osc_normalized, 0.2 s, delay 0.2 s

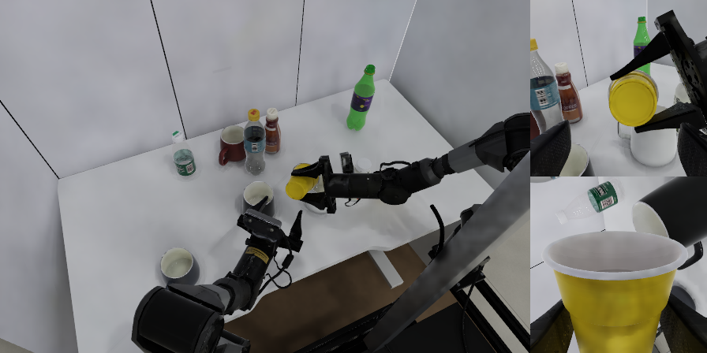R 265 9 184, 60 72 -35, -50 0 -87, 59. L 208 85 206, 68 -73 -12, -74 -67 -8, 76. Camera -176 293 921, 54 -24 -81, -40 -92 0

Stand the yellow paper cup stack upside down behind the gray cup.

[-0.002, -0.001, -0.004, 0.000, 0.000, 0.000, -0.14, 0.000, 0.000, 0.000, 0.000, 0.000, 0.000, -0.53]
